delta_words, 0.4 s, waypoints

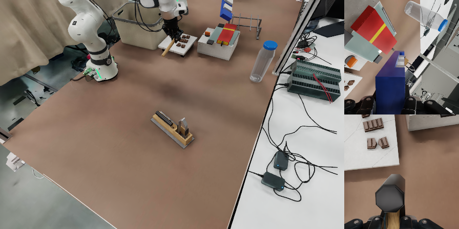R -5 635 1013, 14 97 22, 83 1 -56, 19. L 367 523 1406, -20 40 -90, 47 -76 -44, 33. Camera 851, -3 81 59, 100 3 0

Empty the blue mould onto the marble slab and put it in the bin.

R right 0 tipaway 0 close 18 L left 63 down 25 near 22 tipnear 11 cw 5 tipright 8 close 33
